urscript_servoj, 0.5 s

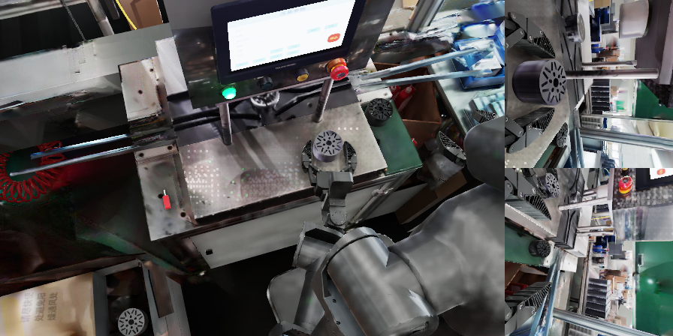R joints 73 -8 -8 -149 -8 -5 6, 263 -232 584, 95 14 -26, 15 -99 1, 105. L joints 16 25 -38 -103 7 -11 17, 380 18 447, 90 -42 -14, -42 -91 -1, 89. Camera 28 394 1423, 35 -15 -93, -40 -92 0
servoj([1.2764, -0.1342, -0.1397, -2.5935, -0.1442, -0.0800, 0.0969]) # right
rq_move(0) # right
servoj([0.2857, 0.4387, -0.6598, -1.8010, 0.1251, -0.1835, 0.2961]) # left
rq_move(40) # left

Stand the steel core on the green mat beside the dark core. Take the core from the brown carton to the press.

servoj([1.2824, -0.1811, -0.1344, -2.5913, -0.1618, -0.0888, 0.0495]) # right
servoj([0.3693, 0.5018, -0.6515, -1.8753, 0.1167, -0.2122, 0.3233]) # left
rq_move(29) # left
